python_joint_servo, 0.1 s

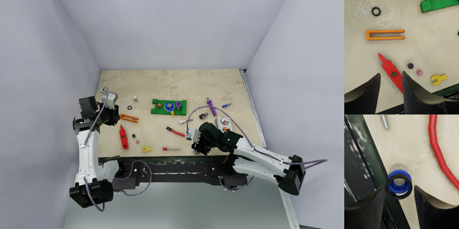R joints 53 49 33 -42 -8 -16, 108 -136 93, 20 52 -83, 94 -33 2, 43. L joints 13 53 57 -53 24 24, 238 303 216, 67 -25 -70, -34 -94 1, 33. Camera -163 8 966, 48 0 -88, -1 -100 -1
right.servo_j([0.933, 0.852, 0.569, -0.725, -0.147, -0.282])
right.gripper.move(0.043)
left.servo_j([0.229, 0.919, 0.988, -0.923, 0.412, 0.418])
left.gripper.move(0.033)

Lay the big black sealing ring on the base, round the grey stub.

right.servo_j([0.930, 0.840, 0.601, -0.748, -0.152, -0.272])
right.gripper.move(0.037)
